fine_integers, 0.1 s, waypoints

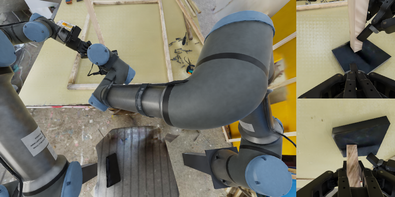R 648 159 54, 65 11 -75, -18 98 0, 25. L 678 223 11, -19 -76 -63, -98 20 5, 0. Camera 116 -9 648, 37 -8 -93, -9 -99 5
64772,15867,5354,-2171,24114,757,2491,67791,22311,1117,14958,-17952,6607,0

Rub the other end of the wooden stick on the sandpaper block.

64837,15424,5433,-2152,24015,748,0,67603,22284,810,14941,-17972,6537,0
